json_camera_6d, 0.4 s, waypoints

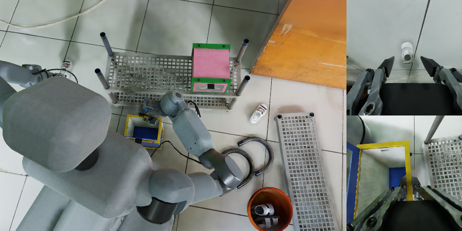R -141 15 1415, -47 22 86, 10 -95 30, 10. L -619 -220 1573, 9 -18 98, -98 -17 6, 70. Camera 1521, 0 -29 -96
{"right": {"position": [-0.141, 0.015, 1.415], "rotation": [-0.879, -0.227, -0.419, 0.104, -0.950, 0.296], "gripper": 0.010}, "left": {"position": [-0.619, -0.220, 1.573], "rotation": [-0.152, 0.970, 0.192, -0.985, -0.165, 0.057], "gripper": 0.070}}

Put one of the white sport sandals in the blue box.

{"right": {"position": [-0.134, 0.005, 1.384], "rotation": [-0.878, -0.226, -0.422, 0.104, -0.951, 0.292], "gripper": 0.000}, "left": {"position": [-0.615, -0.231, 1.629], "rotation": [-0.066, 0.980, 0.190, -0.997, -0.072, 0.025], "gripper": 0.071}}
